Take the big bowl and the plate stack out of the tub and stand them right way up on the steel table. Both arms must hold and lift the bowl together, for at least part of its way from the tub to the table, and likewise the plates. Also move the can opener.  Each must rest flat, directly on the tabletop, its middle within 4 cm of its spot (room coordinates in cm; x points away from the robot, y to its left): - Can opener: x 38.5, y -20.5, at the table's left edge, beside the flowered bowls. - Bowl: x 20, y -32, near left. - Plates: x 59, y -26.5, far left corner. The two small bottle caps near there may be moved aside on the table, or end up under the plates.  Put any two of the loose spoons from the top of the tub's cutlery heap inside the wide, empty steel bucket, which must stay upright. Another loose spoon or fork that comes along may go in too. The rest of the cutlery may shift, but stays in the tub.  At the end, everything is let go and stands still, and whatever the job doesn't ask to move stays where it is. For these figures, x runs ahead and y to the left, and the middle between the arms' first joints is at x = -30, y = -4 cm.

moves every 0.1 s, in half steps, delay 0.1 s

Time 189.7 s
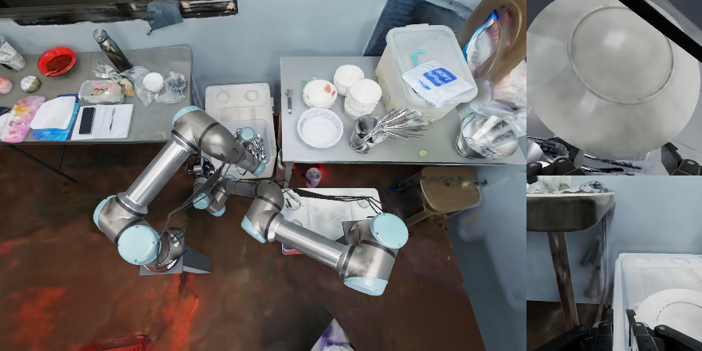C568 R410835417488538592599501513017 L463857448482594530456465583087

R507500505 L490486502497506529500
R507500505 L490486504499506529500
R507500505 L490484504499508529500
R507500505 L489484504499508529500
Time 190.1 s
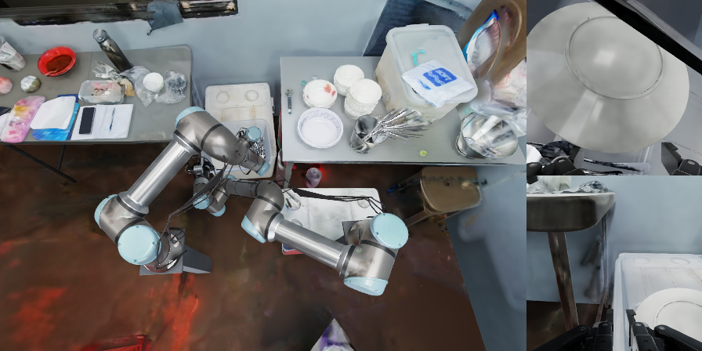C568 R410835417488538592599501513017 L463856448472591530462461584087

R507500505 L488486502499508529500
R507500505 L488488502498506523500
R507500505 L490492500499504516500
R507500505 L494496499500502510500
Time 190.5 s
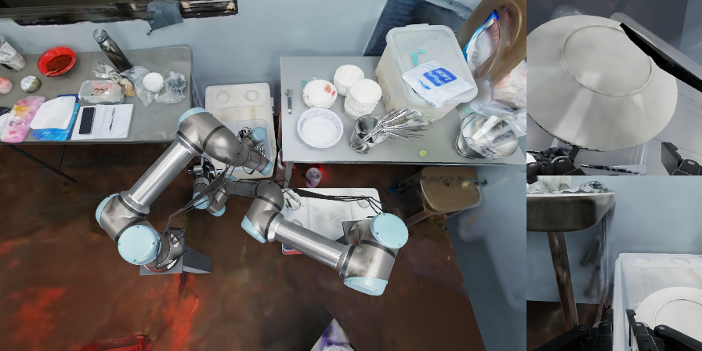C568 R410835417488538592599501513017 L462854448464588531468458585087

R507500505 L494498499499502506500
R505500505 L496500499
R505500505 L496500499
R505500505 L496500499
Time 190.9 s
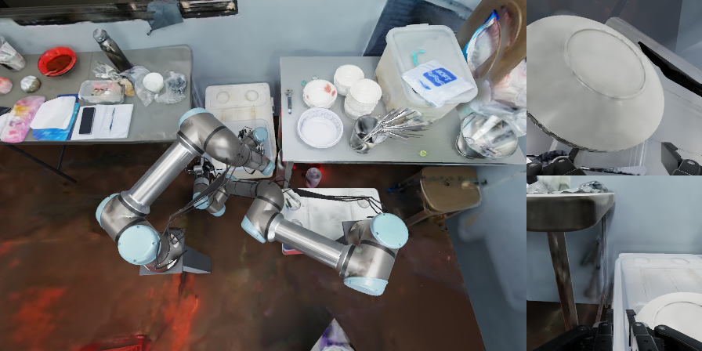C568 R410835417488538592599501513017 L462854448462587531470457585087

R505500505 L496500499
R505500505 L489494498496490503500
R507500505 L481486497492480501500
R507500505 L473478497490470502500
R507500505 L467470498488464502500
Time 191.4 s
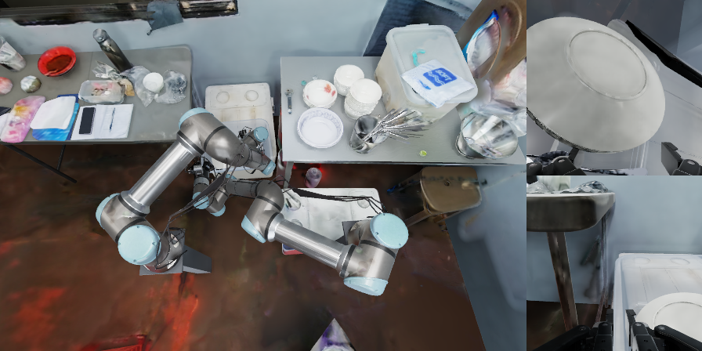C568 R410835417488538592599500513017 L461854448460588528466458584087

R507500505 L465466498486460502500
R505500505 L463464498486460502500
R505500505 L464466494492456501500
R505500505 L466466492498454502500
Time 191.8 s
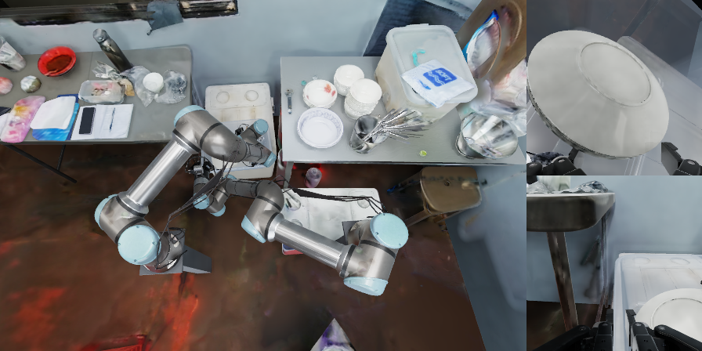C568 R410835417488538592599501513017 L457850447456588516453462580087

R505500505 L468466489504452501500
R505500505 L468468489506450501500
R505500505 L470468489510450500500
R505500505 L470468489510450500500
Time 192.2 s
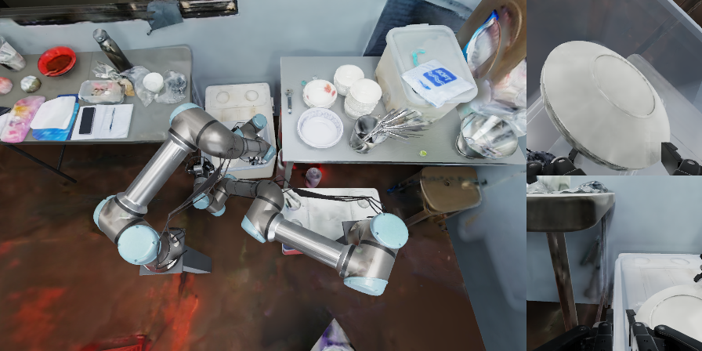C568 R410835417488538592599500513017 L453847446453588508438461568087

R507502505 L469468487510450500500
R507502503 L471468487512450500500
R505502503 L471468487513450502500
R505502503 L471468487513450502500
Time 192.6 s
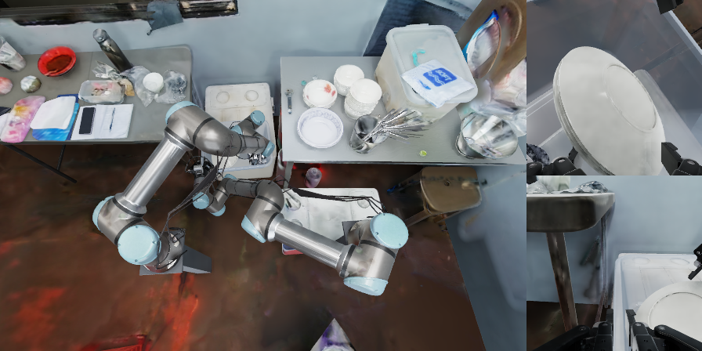C568 R410835417488538592599500513017 L450844444452588503427458554087

R505502503 L473468484515450503500
R505502503 L475466482517452503500
R505502503 L476466480519452505500
R505502503 L478466478521452506500
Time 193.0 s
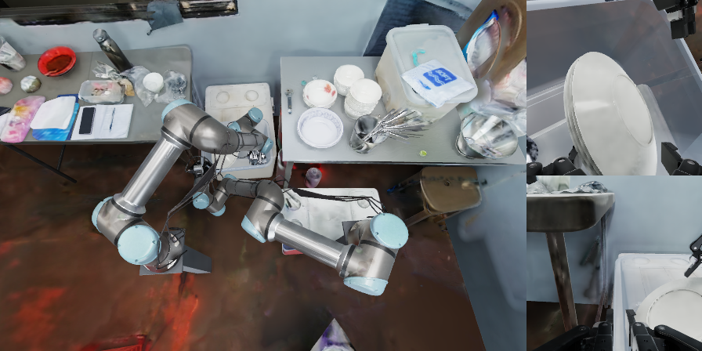C568 R410835417488538592599500513017 L447841442451587497417454533087

R505502503 L480466477521452506500
R505502503 L482466477524452508500
R505502503 L482466477524452508494
R505502503 L482466477524452508494
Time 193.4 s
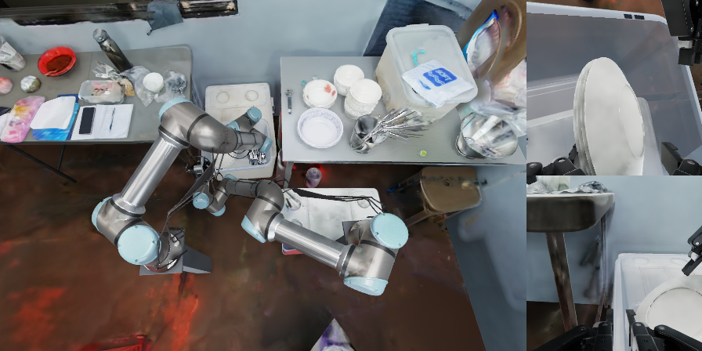C568 R410835417488538592599500513017 L444838439449586495414449511087

R505502503 L481466483518462509491
R505502503 L481464487514472510490
R505502503 L480464491508482513492
R505502503 L481462495504490513493
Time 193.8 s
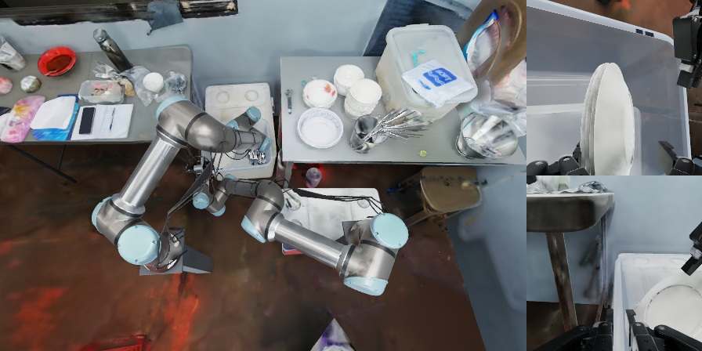C568 R410835417488538592599500513017 L442834437446584493416446494079

R505502503 L479462496502492514490
R505502503 L481462497502494514491
R504502501 L479462498502496514488
R504502501 L478462500500498514489
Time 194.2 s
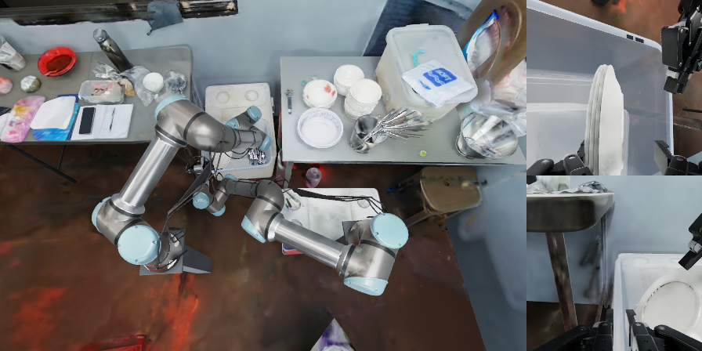C568 R410835417488538592599500513017 L439830436441581492420441491070

R504502501 L475462498500500514488
R504502501 L473464499499500516489
R504502501 L478470500500500512484
R504502501 L482476501500500510484
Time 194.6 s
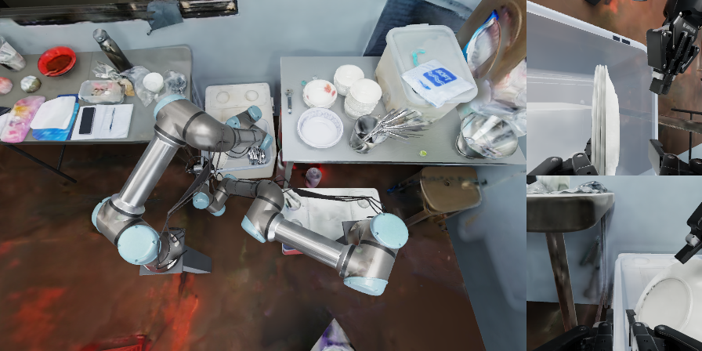C568 R410835417488538592599500513017 L435827435436577491424436491058

R504502501 L486482500499502508489
R504502501 L490484502501502506490
R504502501 L492486501
R504502501 L492488501
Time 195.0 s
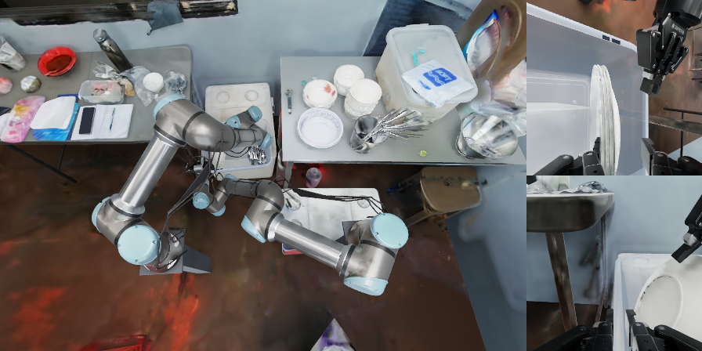C568 R410835417488538592599500513017 L433826435434574491426433491047

R504502501 L494490501500500502500
R504500501 L494490501500500502490
R504500501 L494492501498500502490
R502500502 L494492501498500502490
